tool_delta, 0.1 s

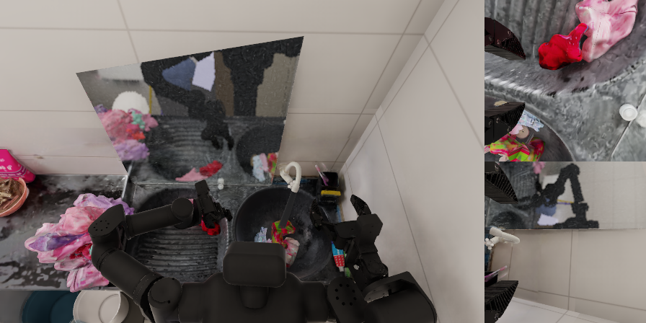R 277 782 372, -13 28 95, 99 -1 14, 105. L -68 1250 468, 19 98 10, 91 -21 36, 63. Camera 1264, 2 85 53, 100 -2 0

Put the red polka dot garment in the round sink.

L516486502503500497501
